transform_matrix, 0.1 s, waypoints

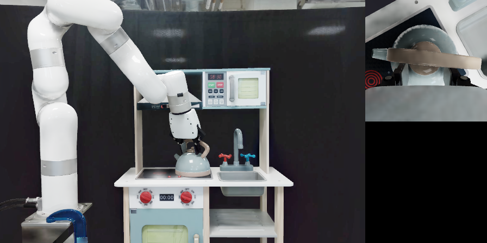R 376 257 94, 19 32 -93, 87 -50 1, 51. Camera 377 -864 248, -3 100 -4, 100 3 -1
matrix: 0.457 0.868 0.192 0.376 0.807 -0.496 0.321 0.257 0.373 0.008 -0.928 0.094; gripper: 0.051

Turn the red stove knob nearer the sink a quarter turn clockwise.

matrix: 0.466 0.863 0.195 0.362 0.799 -0.505 0.327 0.229 0.380 0.003 -0.925 0.127; gripper: 0.046
